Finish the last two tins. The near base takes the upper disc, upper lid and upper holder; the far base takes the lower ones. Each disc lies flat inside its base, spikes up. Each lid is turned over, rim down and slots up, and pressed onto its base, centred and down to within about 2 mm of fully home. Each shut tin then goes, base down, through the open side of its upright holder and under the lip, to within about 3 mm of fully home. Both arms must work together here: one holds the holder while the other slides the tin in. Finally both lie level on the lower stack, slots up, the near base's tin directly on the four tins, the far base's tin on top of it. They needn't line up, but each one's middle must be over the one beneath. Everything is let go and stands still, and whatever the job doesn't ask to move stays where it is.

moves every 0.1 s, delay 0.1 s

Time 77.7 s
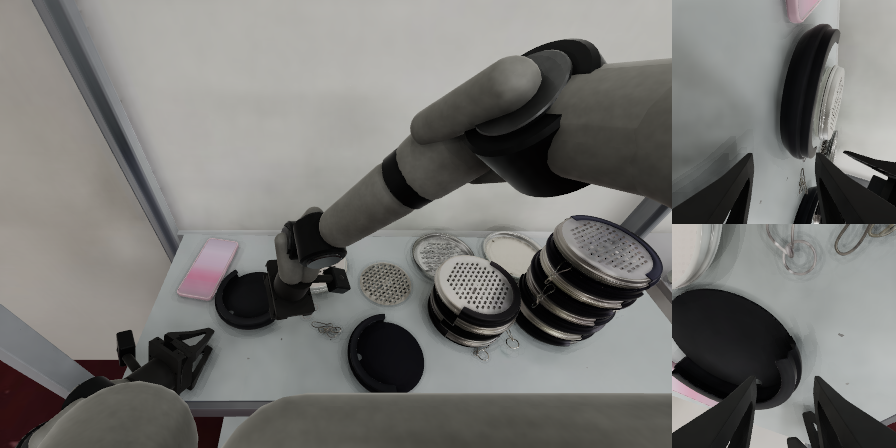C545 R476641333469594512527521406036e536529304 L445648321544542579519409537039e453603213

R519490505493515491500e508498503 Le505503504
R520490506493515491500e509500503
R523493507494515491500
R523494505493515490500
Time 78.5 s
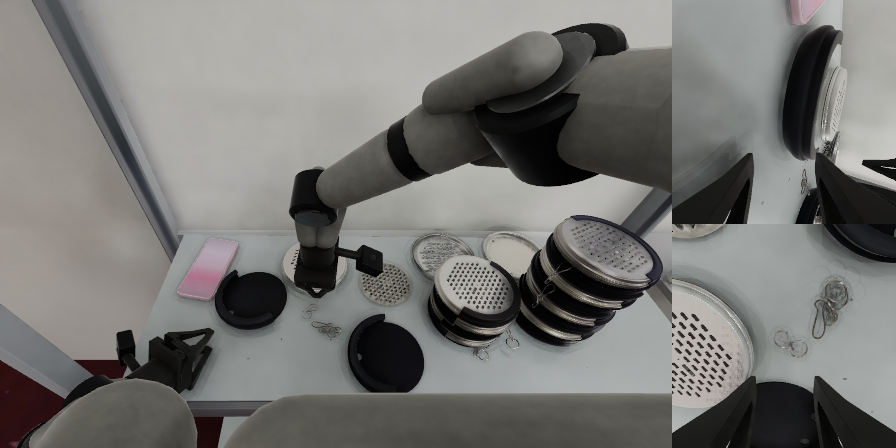C545 R495634340502600503489503401036e538527305 L445648321544544579520410539039e454604214

R499499497499544500500e520513509 L511485516
R499503495500550500500e526513510 L507490510
R506505495499550500500 L504494505
R505504497500550500500 L502497502
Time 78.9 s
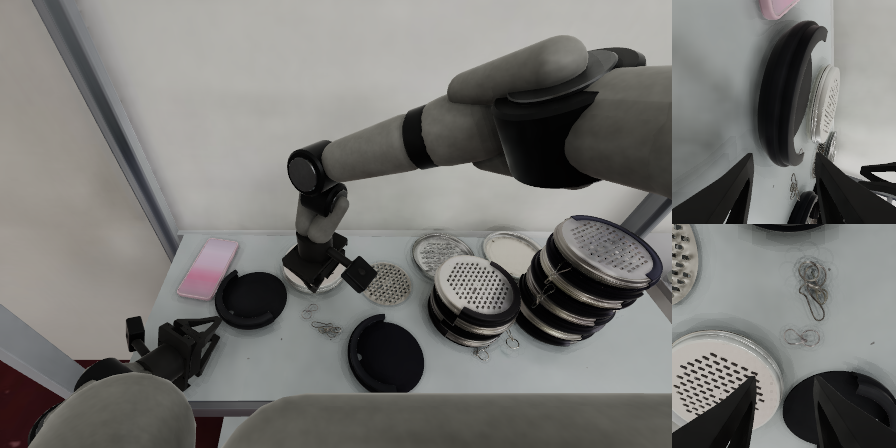C545 R495633340504600501434503425036e543529307 L448645325544543579521410538039e454605216

R501500500501550500500 L501497502e494496497
R502499498501549499500 L502497501e493496497
R503499498501549499500 L503497500
R505499498501549499500 L502498499
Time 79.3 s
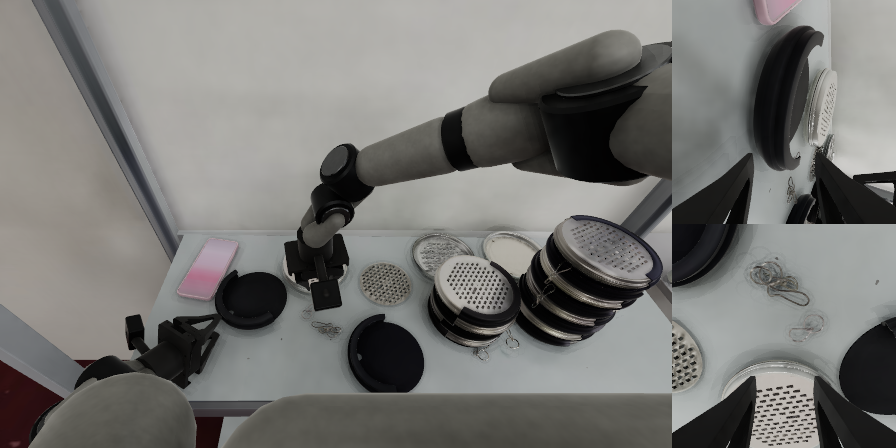C545 R494633340503600500401503487036e552529308 L447645326543543579520410538039e454605216

R505500497500549499500 L501499500
R504500496500549499500e514506501
R502500495500549500500e510512502
R499501492499549501500 Le493495497
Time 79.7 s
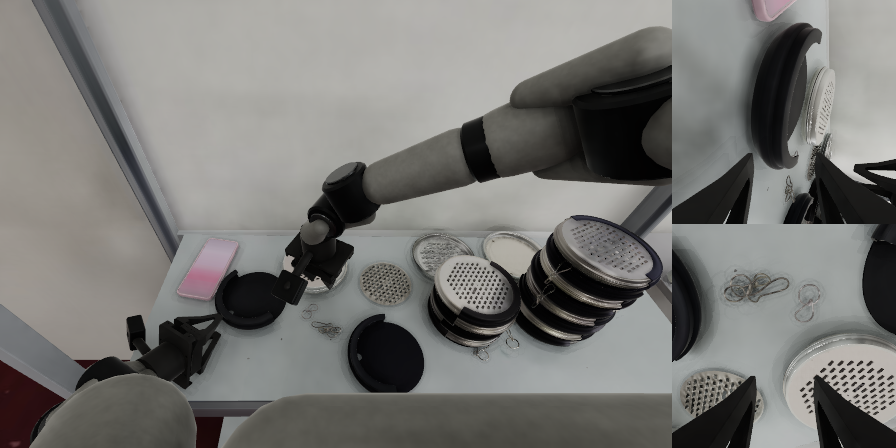C545 R496632342505600502423503564036e558530308 L448645326544542580519409537039e453604215

R498503492499549501500 Le492495497
R498500500498534507500
R496498503496517513500 L501498500
R504498511497514514500 L501498500
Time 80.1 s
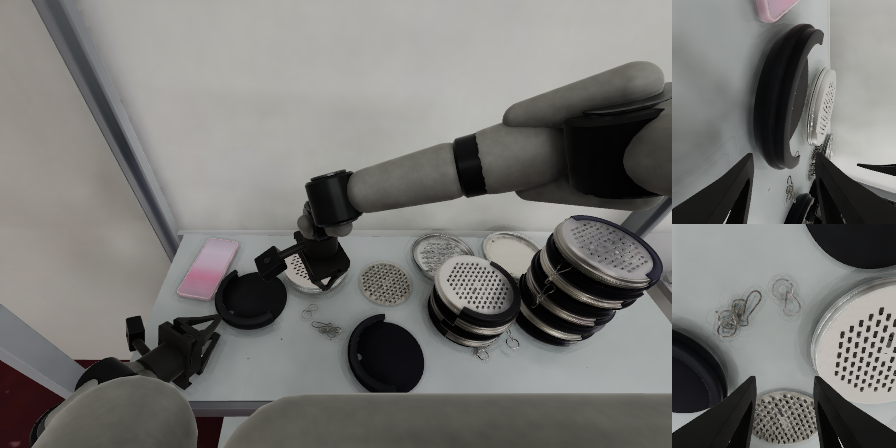C545 R495632343499600500460500592036e560535308 L448645326544542580519409538039e452604215

R509498515497515513500
R505498511497514513506
R502497511497513514506
R502497512497513514506
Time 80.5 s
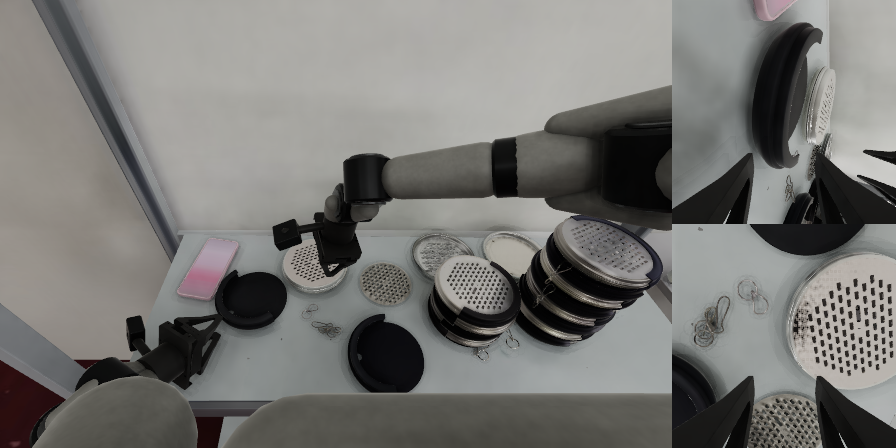C545 R498630350481598501479495598040e569539307 L448645326544542580519409538039e452603214

R503498512497514514500
R503498512497514515500 Le494496499
R502497511497513515500 Le494496499
R503498511498512513500
